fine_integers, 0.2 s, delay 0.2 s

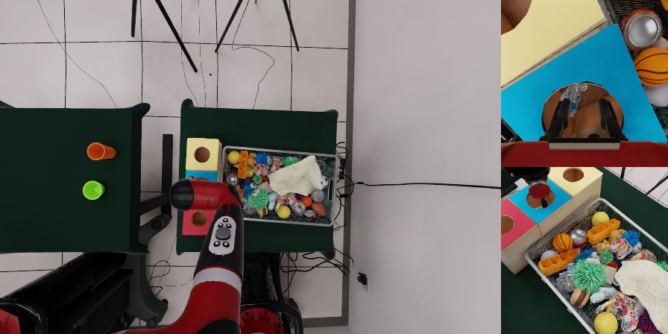R 585 207 137, 2 -1 -100, -57 -82 0, 30. Camera 656 29 1036, 0 -2 -100, -2 -100 2
58540,20723,13687,29997,-9311,259,2985

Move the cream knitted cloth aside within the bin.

58472,20847,16183,29995,-9269,287,3002
